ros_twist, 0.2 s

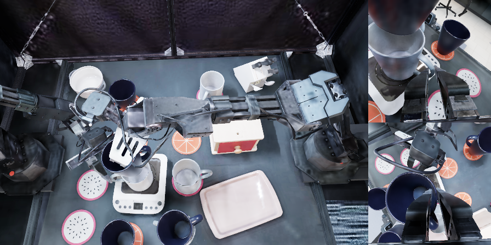R -29 116 242, 17 42 -89, 92 -40 -1, 6. L -77 183 94, -73 -50 -47, -66 70 28, 7. Camera -285 -27 839, 45 0 -89, -3 -100 -2

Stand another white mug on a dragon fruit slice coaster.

right_twist: {linear: {x: 0.000, y: 0.000, z: 0.003}, angular: {x: 0.00, y: 0.00, z: 0.00}}
right_gripper: {position: 0.000}
left_twist: {linear: {x: 0.000, y: 0.000, z: 0.000}, angular: {x: 0.00, y: 0.00, z: 0.00}}
left_gripper: {position: 0.000}
